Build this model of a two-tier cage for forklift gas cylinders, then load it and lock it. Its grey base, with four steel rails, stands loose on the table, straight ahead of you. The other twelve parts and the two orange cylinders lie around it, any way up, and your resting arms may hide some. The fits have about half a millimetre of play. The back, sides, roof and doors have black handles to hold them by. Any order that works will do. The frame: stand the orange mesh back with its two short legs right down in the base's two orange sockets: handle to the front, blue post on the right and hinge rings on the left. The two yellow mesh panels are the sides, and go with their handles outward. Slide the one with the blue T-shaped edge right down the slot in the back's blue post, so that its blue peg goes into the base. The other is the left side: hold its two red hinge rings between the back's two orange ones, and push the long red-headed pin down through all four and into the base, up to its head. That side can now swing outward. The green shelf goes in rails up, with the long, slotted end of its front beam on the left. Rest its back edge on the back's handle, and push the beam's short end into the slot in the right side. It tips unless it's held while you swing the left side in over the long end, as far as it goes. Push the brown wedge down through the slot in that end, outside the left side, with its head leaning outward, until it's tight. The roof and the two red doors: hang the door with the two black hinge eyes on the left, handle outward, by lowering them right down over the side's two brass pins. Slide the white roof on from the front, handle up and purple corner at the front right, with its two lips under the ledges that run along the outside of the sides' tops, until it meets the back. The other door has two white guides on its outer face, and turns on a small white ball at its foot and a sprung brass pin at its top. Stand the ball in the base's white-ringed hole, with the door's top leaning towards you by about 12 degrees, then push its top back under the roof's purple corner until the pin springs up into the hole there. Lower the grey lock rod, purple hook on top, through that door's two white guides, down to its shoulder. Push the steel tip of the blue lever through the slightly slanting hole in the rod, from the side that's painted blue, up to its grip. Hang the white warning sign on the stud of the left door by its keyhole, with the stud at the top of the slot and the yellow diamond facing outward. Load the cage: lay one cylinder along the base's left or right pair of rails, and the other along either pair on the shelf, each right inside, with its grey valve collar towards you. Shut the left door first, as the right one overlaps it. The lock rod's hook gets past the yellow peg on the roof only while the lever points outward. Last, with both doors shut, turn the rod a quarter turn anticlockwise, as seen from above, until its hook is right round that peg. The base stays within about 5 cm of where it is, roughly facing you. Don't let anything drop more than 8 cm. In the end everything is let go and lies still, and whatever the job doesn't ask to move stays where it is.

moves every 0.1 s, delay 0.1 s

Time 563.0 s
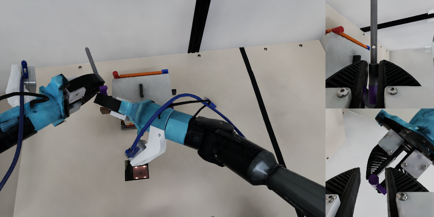C565 R463609306411518541470408476033 L461605317564534569542409507013

hold
hold
R500500500501500500466
R500500500500500500466
R500500500500500500480
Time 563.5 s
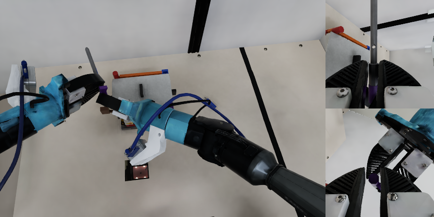C565 R463608307411518542470408476017 L461605317564534569542409507013

R500501500500500500487
R500501500500500500487
R501501500500500500487
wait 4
L500500500500500500518
L500500499500500500518
L500500499500500500514
hold
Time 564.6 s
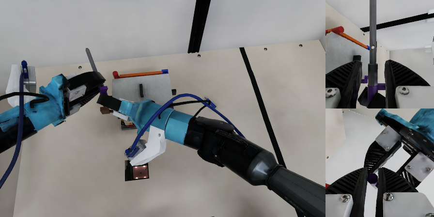C565 R463609307411518542470408476014 L461605317564534569542409507029

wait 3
L497500497
L493499494
L491498490
L490499489
L492500489
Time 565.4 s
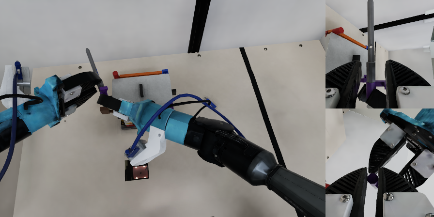C565 R463609307411518542470408476014 L459603316564533569541409506029

L493501491
L495502492
L495502492
L494502492
L494502493
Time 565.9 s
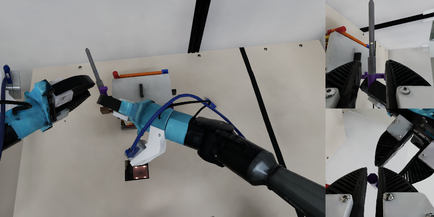C565 R463609306411518542470408476014 L457602313564533569541409506029

L496503495
L499504497
L500505498
L500505498
L500505498
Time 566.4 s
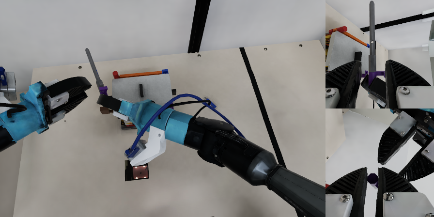C565 R463609306411518542470408476014 L456601312564533569541409506029

L500504498
L500502499
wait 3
R502497505499502501490
R505494510497505502490
R510489519494510503490
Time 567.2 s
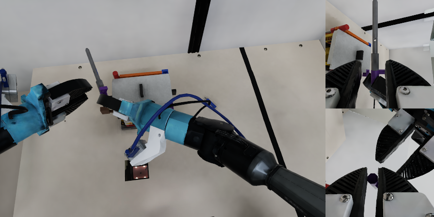C565 R463608307411518542471407477014 L456603311564534569541409507029

R515484528491515504490
R520481533489518506490
R524478534488520507490
R526478532487520508490
R527479530486520508490
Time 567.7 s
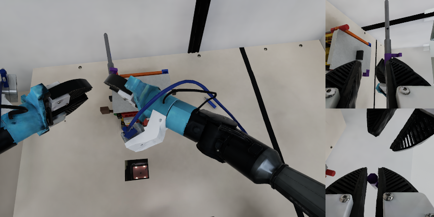C565 R468604317419519556474404495014 L456603311564534569541409507029

R527481526485519508490
R528482523485518509490
R528484520485518509490
R528485518485517510490
R527486514484517510490
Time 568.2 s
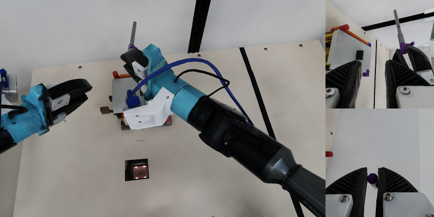C565 R477598326433524570487403521014 L456603311564534569541409507029

R527486511484516511490
R526487507483515511490
R525488504483514511490
R523490501483513510490
R522491499483513510490
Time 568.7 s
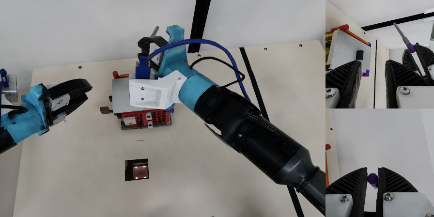C565 R486594330444533576509411544014 L456603311564534569541409507029

R521492495482512511490
R520492492482512512490
R518493489481511512490
R516493487481511512490
R515493483481510512490
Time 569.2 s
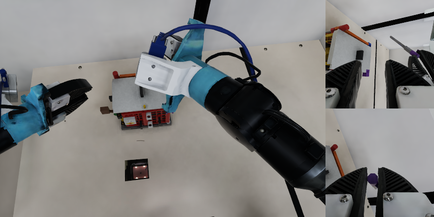C565 R492592327451545575530428562014 L456603311564534569541409507029

R513493480480509512490
R511493477480507511490
R509493474480507511490
R507494471480506511490
R504495469479505511490
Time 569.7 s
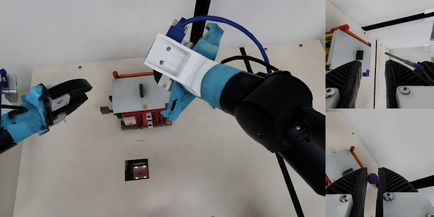C565 R495590319451557566548454575014 L456603311564534569541409507029

R494505472478504511490
R485514475478504510490
R481521482481504508490
R480525489484503506490
R481525494487502504490
